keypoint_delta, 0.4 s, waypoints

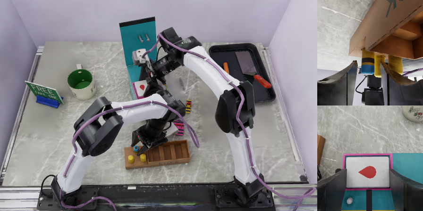R -35 792 538, -80 55 -24, -29 0 96, 65. L -52 912 345, -27 94 -20, 60 1 -80, 35. Camera 975, 2 87 50, 100 -3 0

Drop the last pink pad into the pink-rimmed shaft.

R501499499490502535511502468 L500500500497500504503500496
